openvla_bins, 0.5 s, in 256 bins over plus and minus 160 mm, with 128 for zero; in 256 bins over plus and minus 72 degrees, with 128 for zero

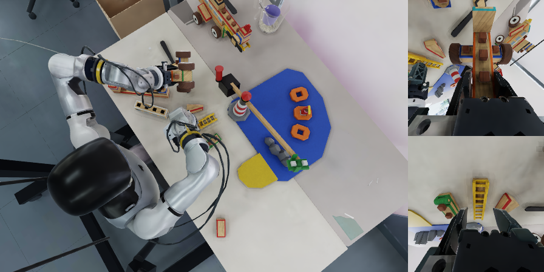R -33 -41 861, 23 6 97, -47 -87 17, 47. L -94 -204 765, 53 -31 79, 2 -93 -37, 31. Camera 900, 0 -19 -98

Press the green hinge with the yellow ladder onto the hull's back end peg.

134 127 148 128 130 128 145 128 128 128 128 128 128 0
